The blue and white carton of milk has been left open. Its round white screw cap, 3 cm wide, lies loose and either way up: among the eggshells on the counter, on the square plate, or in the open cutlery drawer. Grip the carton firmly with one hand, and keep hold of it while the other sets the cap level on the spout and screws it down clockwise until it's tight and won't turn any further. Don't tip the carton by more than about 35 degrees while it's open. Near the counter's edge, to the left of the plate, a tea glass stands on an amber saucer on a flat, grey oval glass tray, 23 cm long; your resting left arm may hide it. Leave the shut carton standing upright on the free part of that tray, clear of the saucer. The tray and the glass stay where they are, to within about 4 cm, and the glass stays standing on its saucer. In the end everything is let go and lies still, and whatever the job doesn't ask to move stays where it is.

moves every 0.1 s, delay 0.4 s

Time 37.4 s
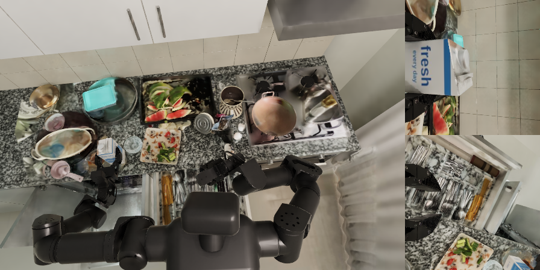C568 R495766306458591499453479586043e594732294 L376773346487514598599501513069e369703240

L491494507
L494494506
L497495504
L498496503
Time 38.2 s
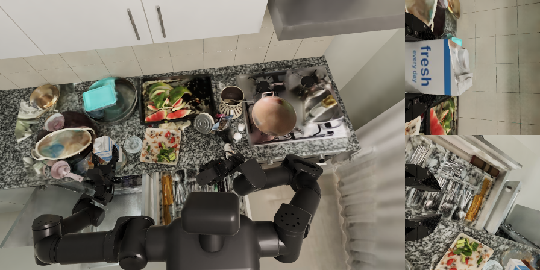C568 R495766306458591499453479586043e594731295 L372772349485513598599501515069e369703240

hold
hold
hold
L498502499
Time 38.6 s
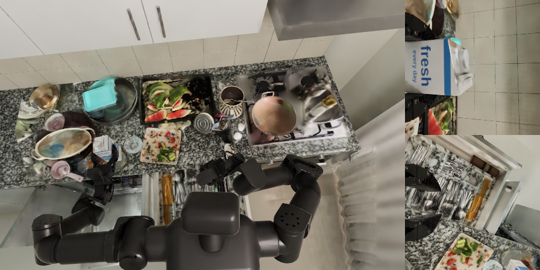C568 R495766306458591499453479586043e594731295 L372771349485512598599501515069e369703240

L497505498
L496506497500499500490
L496506498500499499490
L496506498
L495506498500499500490
L495506497500498500490
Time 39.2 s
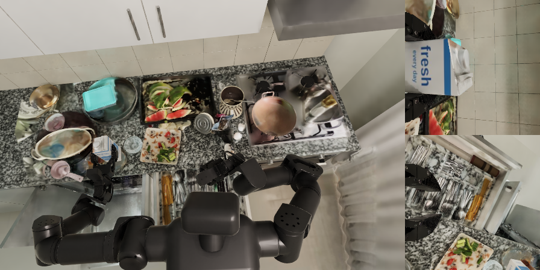C568 R495766306458591499453479586043e594731295 L371773349485512598599501515069e370704239

L497505498
L497506498
L496506498500500499490
L496506498
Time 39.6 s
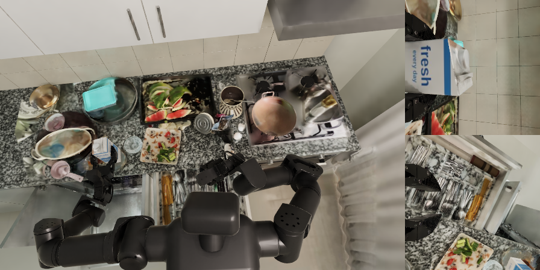C568 R495766306458591499453479586043e594731295 L369775348484512598599501516069e370707237

L496504498
L498505499
L500506500
L501508500
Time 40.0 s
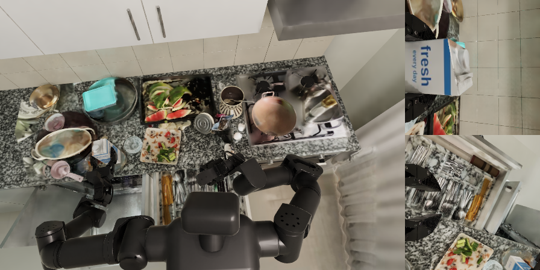C568 R495766306458591499453479586043e594731295 L368777347484512598599500516069e371710236

L500507500
L500507500
L500506500
L501506500
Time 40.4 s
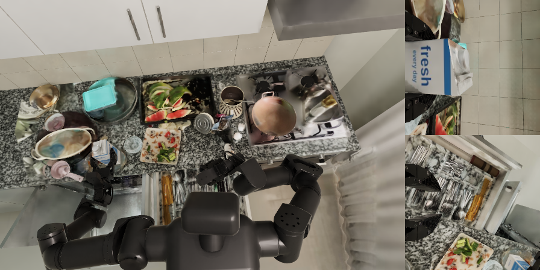C568 R495766306458591499453479586043e594731295 L368780347483513598599500517069e372712234

L501507499
L501509498
L501511498
L501514497
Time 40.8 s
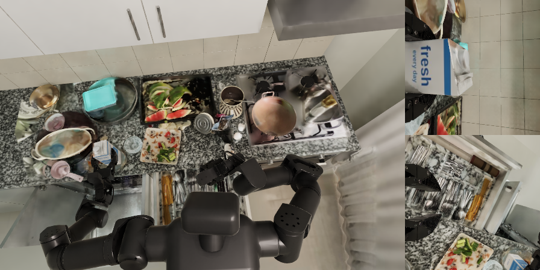C568 R495766306458591499453479586043e594731295 L367782347483512598599500517070e373716233

L500500500500500500490
L500500500
hold
hold
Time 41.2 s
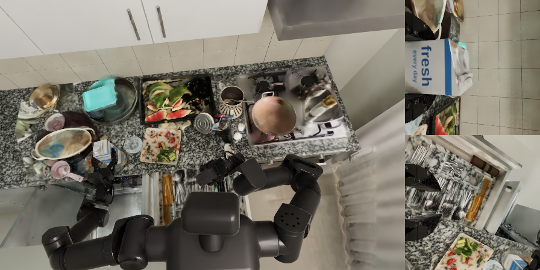C568 R495766306458591499453479586043e594731295 L367782348483510598599499517070e374718232

hold
L501501500500500500536
L501501500500500500536
L501501499500500500533
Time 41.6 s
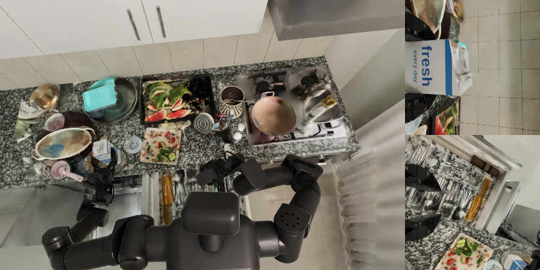C568 R495766306458591499453479586043e594731295 L367782348483510598599500517070e374719232

L501505497499500500517
L501505497499500500505
L500504498
L500503499
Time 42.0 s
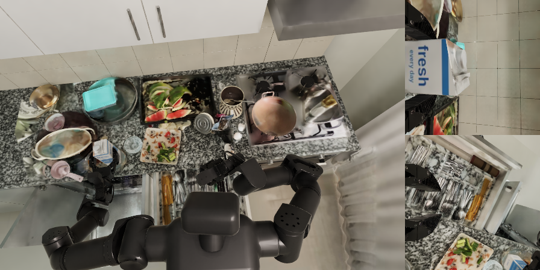C568 R495766306458591499453479586043e594731295 L367781349483509598599500517094e374719232

L500502499
L502497485
L503491472
L506490469
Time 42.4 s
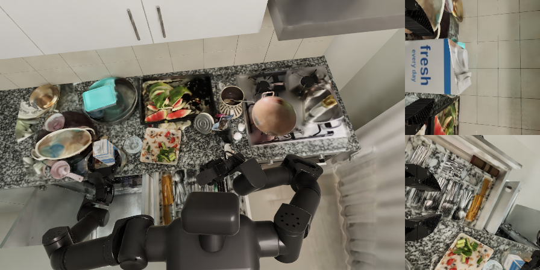C568 R495766306458591499453479586043e594731295 L367781348483509598599500517106e374718232

L507483465
L508475461
L510470462
L510469464498502499500
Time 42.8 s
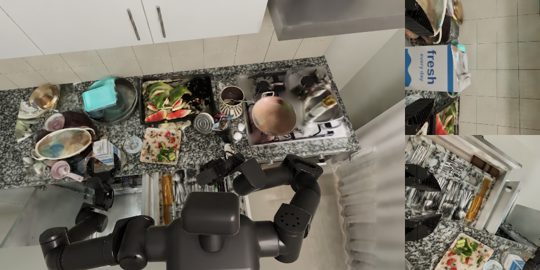C568 R495766306458591499453479586043e594731295 L368779341483509598598500518106e372713233

L507483480498502499500
L502497494
hold
hold
